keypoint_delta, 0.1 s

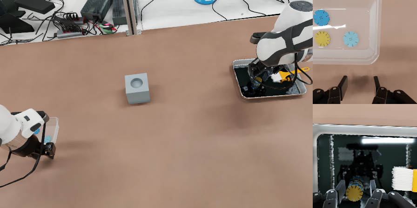R 400 776 590, -1 100 1, 99 1 11, 50. L -433 769 262, 2 100 2, 100 -2 4, 50. Camera 799, -4 85 52, 100 4 0

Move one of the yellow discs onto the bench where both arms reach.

R498486495491499494500502497 L496489493497502495497500496
